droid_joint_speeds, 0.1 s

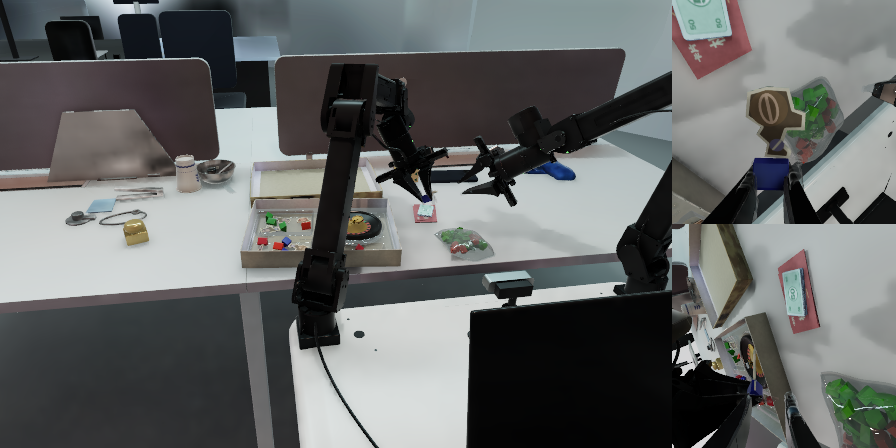R joints 25 79 43 -4 -24 72, 311 -71 114, 43 68 -60, -38 -47 -80, 25. L joints -31 120 105 -74 28 -1, 309 22 97, -29 -43 -86, -41 -76 51, 20. Camera -619 366 559, 87 -13 -48, -15 -99 0

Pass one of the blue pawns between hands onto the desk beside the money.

[-0.06, 0.11, 0.04, 0.04, -0.18, 0.07, 0.73, -0.03, 0.07, 0.06, 0.00, 0.11, 0.11, 0.91]
